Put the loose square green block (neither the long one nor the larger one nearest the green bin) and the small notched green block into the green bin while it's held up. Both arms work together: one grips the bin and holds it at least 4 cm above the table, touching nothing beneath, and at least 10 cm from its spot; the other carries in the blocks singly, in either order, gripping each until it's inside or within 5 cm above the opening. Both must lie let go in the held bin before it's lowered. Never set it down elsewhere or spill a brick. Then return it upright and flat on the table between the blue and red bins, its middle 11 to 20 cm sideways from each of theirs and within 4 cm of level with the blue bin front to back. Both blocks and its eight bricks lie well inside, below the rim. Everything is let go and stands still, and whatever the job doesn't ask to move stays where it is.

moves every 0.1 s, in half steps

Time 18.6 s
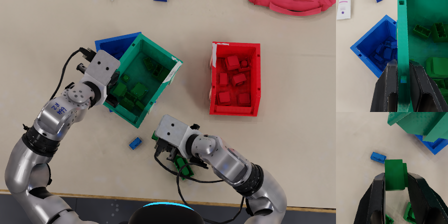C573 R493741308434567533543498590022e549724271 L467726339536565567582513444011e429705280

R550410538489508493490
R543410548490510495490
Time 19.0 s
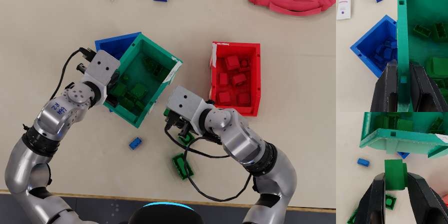C573 R500723317438570535547498588022e550707278 L467726339536565567582513444011e429705280

R504432570495512509490e492416519
R480452568499510514490
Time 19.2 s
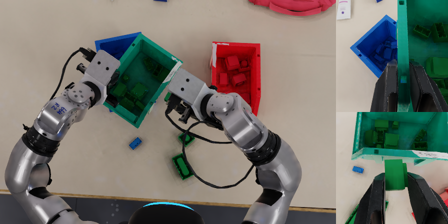C573 R499717323437568537550499587022e549700280 L467726339536565567582513444011e429705280

R472468569501512516490
R460486564506510518490
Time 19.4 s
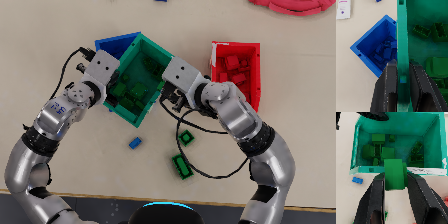C573 R495715328434565537551502586022e545699282 L467726339536565567582513444011e429705280

R458492566512514517490
R453506562511512515490
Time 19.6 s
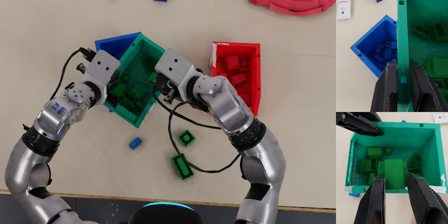C573 R490715332432561540552502585022e541700283 L467726339536565567582513444011e429705280

R457514558509510513490
R478512544507510507490
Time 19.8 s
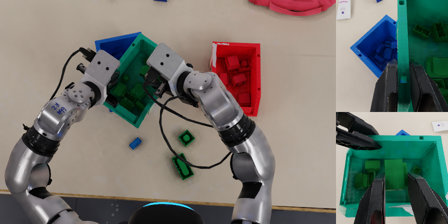C573 R485717336430557543554503584022e537701284 L467726339536565567582513444011e429705280

R487522535502508500490
R491528529499504494490
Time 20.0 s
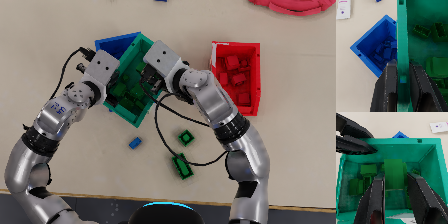C573 R484719339431557544555503583022e535702285 L467726339536565567582513444011e429705280

R490532527497504492490
R494520523499504494490
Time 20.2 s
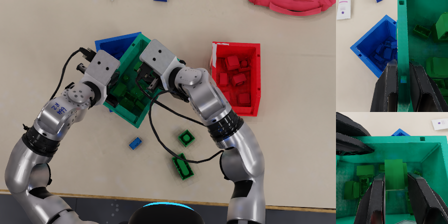C573 R483722340432559544556503583022e532701285 L467726339536565567582513444011e429705280

R496518520499502494490
R499514516
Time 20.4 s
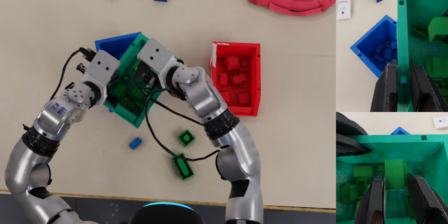C573 R482724342433560543556503583022e531701285 L467726339536565567582513444011e429705280

R499512514499502494490
R499510512
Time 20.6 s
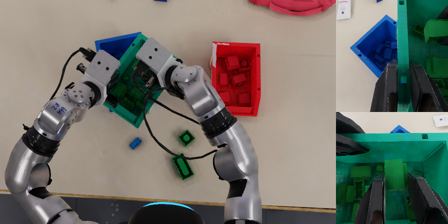C573 R481726342433561543556503583022e529701285 L467726339536565567582513444011e429705280

R499510512499502494490
R501510514
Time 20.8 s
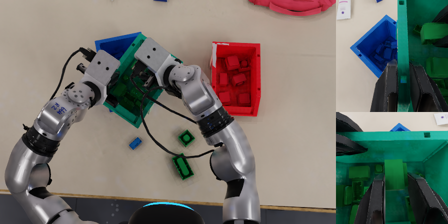C573 R481727343434562543556503583022e528700285 L467726339536565567582513444011e429705280

R501508512499502494490
R503504510500502496514
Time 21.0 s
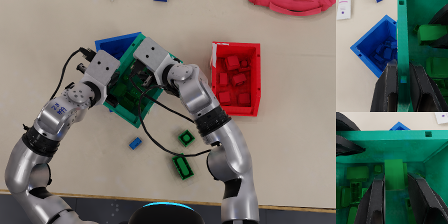C573 R480728343434563542556503583022e526700285 L467726339536565567582513444011e429705280

R505498508502502496513
R505496506502502498510
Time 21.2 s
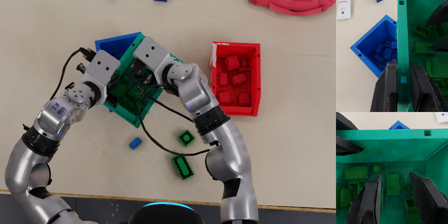C573 R481728344435563542556503583031e526700286 L467726339536565567582513444011e429705280

R504496504
R504496504
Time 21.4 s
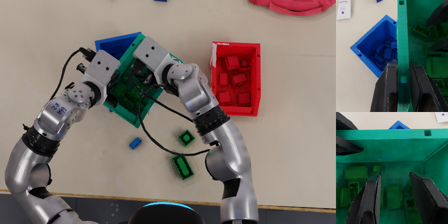C573 R481728344435563542556503583031e526700286 L467726339536565567582513444011e429705280

R502494504
R502496504
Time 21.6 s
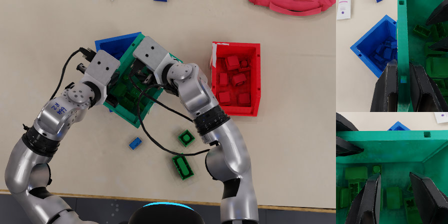C573 R481728344435563543556502583031e526699286 L467726339536565567582513444011e429705280

R504498504
hold
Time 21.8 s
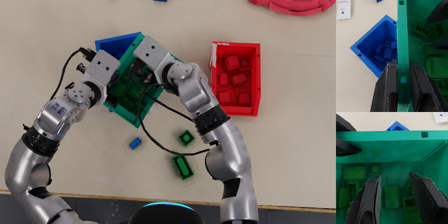C573 R481728344435563543557502582031e526699286 L467726339536565567582513444011e429705280

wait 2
R509474489505500506500
R520448476509500513500
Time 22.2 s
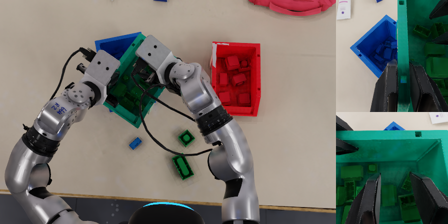C573 R484726344436562546558500581031e529700285 L467726339536565567582513444011e429705280

R526436459510498517500
R526438450510494519500
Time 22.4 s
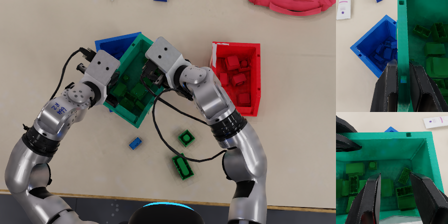C573 R487721342434558548558500581031e536702284 L467726339536565567582513444011e429705280

R540462450505494514500
R548484454503494512500
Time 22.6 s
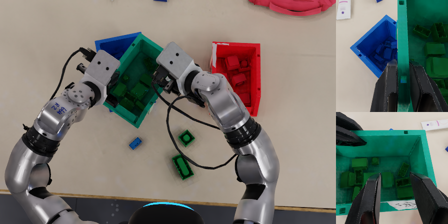C573 R492718338432555549558500581031e542704282 L467726339536565567582513444011e429705280

R550498457503496508500
R553502459503496508500
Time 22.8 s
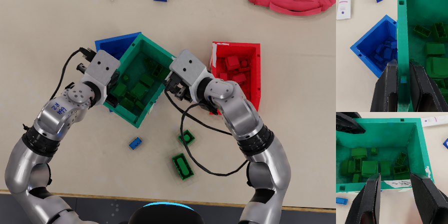C573 R498719335431554549558500581031e548706280 L467726339536565567582513444011e429705280

R553500459503496506500 L509496505500490500490
R555502461501496508500 L515494513498480498490
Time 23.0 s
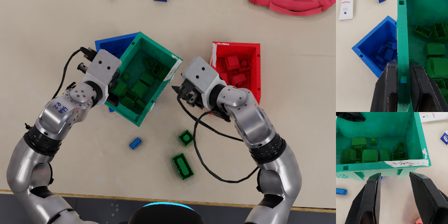C573 R504720332431553549558500581031e553708276 L469726340534564569584513447011e431706281

R555502463503494508529 L525492514495470494490
R557502463503496508529 L524492516495464494490
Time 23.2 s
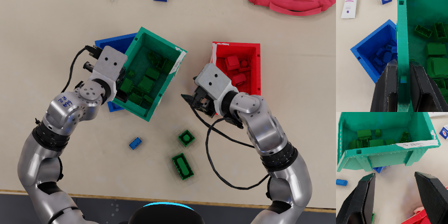C573 R510721329430553549558501582050e557709272 L472725341528564571588511455011e435708284

R557500465503496508517 L531494511495464492490e547514526
R555500465503496508500 L533496507497464492490e546514520
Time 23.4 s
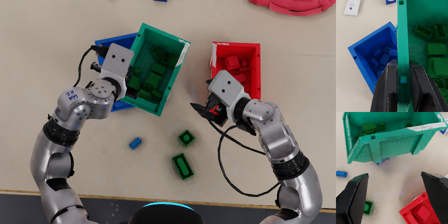C573 R516722326430552549558501582058e562710267 L475725343521565573593509465011e440710286

R557500467505496508500 L544500500497464492490
R559500467505498508500 L556508493495466492490
